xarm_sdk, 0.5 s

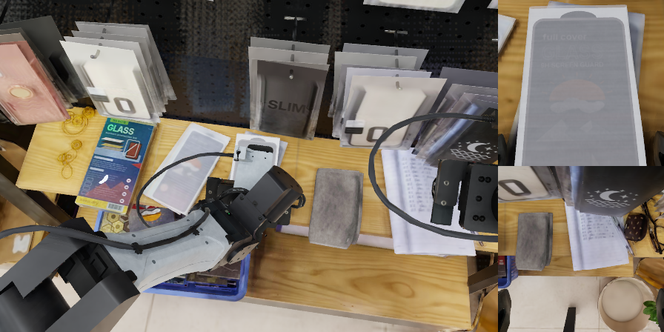R 274 -281 301, 47 -2 -88, -2 -100 1, 98. L 360 -7 19, 65 0 -76, -2 -100 -1, 98. Camera 60 -34 802, 40 4 -91, 10 -99 0
right.set_servo_cartesian([274.3, -280.8, 301.5, 179.6, -27.9, -1.1])
right.set_gripper_position(850)
left.set_servo_cartesian([359.7, -7.1, 18.9, -179.4, -40.7, -1.3])
left.set_gripper_position(847)

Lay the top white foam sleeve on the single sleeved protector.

right.set_servo_cartesian([274.3, -280.8, 301.6, 179.6, -27.9, -1.1])
left.set_servo_cartesian([322.0, 1.8, 71.9, -179.2, -41.1, -1.2])
left.set_gripper_position(850)
